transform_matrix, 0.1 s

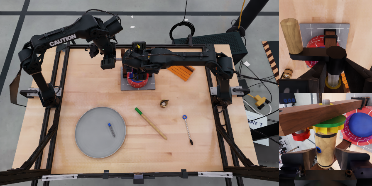R 164 8 191, 63 31 -71, -74 -3 -67, 44. L 166 110 191, 1 -26 -97, 100 3 0, 22. Camera -304 6 933, 36 -2 -93, -2 -100 2
right matrix: 0.227 -0.742 0.631 0.164 -0.951 -0.030 0.307 0.008 -0.209 -0.670 -0.712 0.191; gripper: 0.044
left matrix: -0.025 1.000 0.006 0.166 0.966 0.025 -0.257 0.110 -0.257 -0.001 -0.966 0.191; gripper: 0.022

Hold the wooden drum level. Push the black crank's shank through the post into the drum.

right matrix: 0.228 -0.741 0.631 0.164 -0.951 -0.031 0.307 0.008 -0.208 -0.670 -0.712 0.191; gripper: 0.000
left matrix: -0.026 1.000 0.005 0.166 0.964 0.026 -0.263 0.105 -0.263 -0.002 -0.965 0.191; gripper: 0.000
